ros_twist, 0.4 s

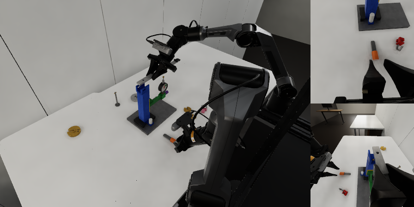R 421 69 232, -1 87 -49, 100 2 2, 20. L 208 126 43, 58 -1 -81, -3 -100 -1, 35. Camera -30 517 686, 50 -52 -69, -72 -69 0

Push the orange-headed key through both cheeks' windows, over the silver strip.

right_twist: {linear: {x: -0.001, y: 0.000, z: -0.002}, angular: {x: 0.00, y: 0.00, z: 0.00}}
right_gripper: {position: 0.000}
left_twist: {linear: {x: 0.001, y: 0.001, z: 0.000}, angular: {x: 0.00, y: 0.00, z: 0.00}}
left_gripper: {position: 0.035}
